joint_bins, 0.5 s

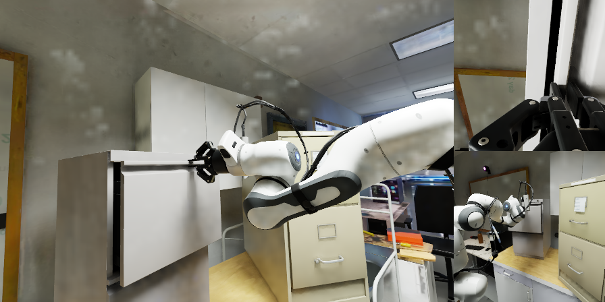R joints 26 -5 -26 -112 -37 202 -59, 703 95 92, 97 23 0, 0 -2 -100, 16. Camera 130 442 73, 75 -66 8, -66 -75 -4

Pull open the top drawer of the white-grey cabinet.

120 148 128 156 101 128 165 0
